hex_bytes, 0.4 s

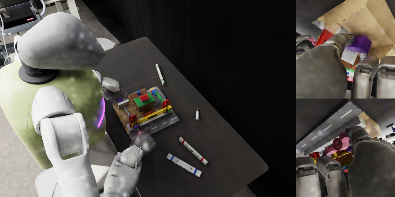R -30 957 486, -4 84 54, -86 24 -45, 48, tips -46 -64 203, -43 -121 201, -20 -74 103, 1 -77 96, 20 -84 87. L -147 953 699, 38 86 -34, 80 -12 58, 20, tips -43 79 197, -42 108 198, -20 74 102, 0 76 96, 18 82 86. Camera 1023, 0 80 60, 100 0 0

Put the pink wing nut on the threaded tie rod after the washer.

7DB7FA81A80A7EA800FFF800800800800800800800800800800800800800800800800800800800800800FFF800800800800800800800800800800800800800800800
